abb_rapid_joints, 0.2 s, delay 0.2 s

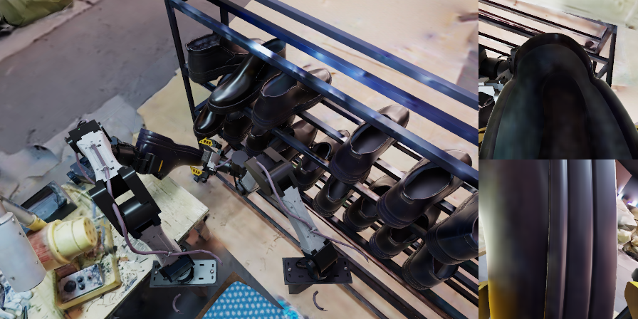R joints 35 146 69 83 -34 -27, 408 187 59, 37 93 7, 80 -35 48, 93. L joints 37 102 90 -82 38 -113, 313 317 182, 32 -51 -79, 53 79 -29, 79. Camera -159 30 934, 53 0 -85, -2 -100 -1
T_ROB_R: MoveAbsJ [35.0,146.4,68.5,82.6,-33.7,-26.6], vmax, fine, tool0;
T_ROB_R: g_MoveTo 93.4;
T_ROB_L: MoveAbsJ [36.8,101.7,89.7,-81.7,37.8,-112.9], vmax, fine, tool0;
T_ROB_L: g_MoveTo 79.3;

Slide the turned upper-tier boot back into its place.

T_ROB_R: MoveAbsJ [34.5,134.0,52.2,83.2,-34.4,-28.2], vmax, fine, tool0;
T_ROB_R: g_MoveTo 94.0;
T_ROB_L: MoveAbsJ [36.8,99.6,90.3,-81.7,41.4,-111.1], vmax, fine, tool0;
T_ROB_L: g_MoveTo 37.3;
